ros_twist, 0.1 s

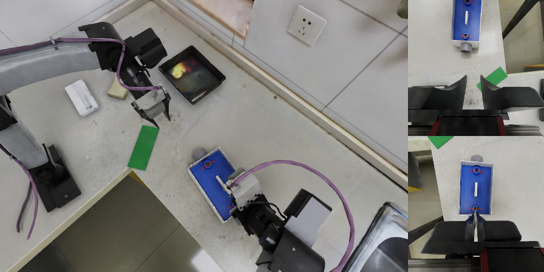R 393 -125 141, 5 71 -70, 100 -1 6, 2. L 362 176 168, 4 -74 -67, -100 -1 -4, 35. Camera 284 -114 725, 24 30 -92, 79 -61 0

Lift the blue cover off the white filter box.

right_twist: {linear: {x: -0.018, y: -0.040, z: 0.101}, angular: {x: 0.09, y: -0.25, z: -0.26}}
right_gripper: {position: 0.000}
left_twist: {linear: {x: 0.024, y: -0.138, z: -0.008}, angular: {x: -0.04, y: -0.02, z: -0.11}}
left_gripper: {position: 0.035}
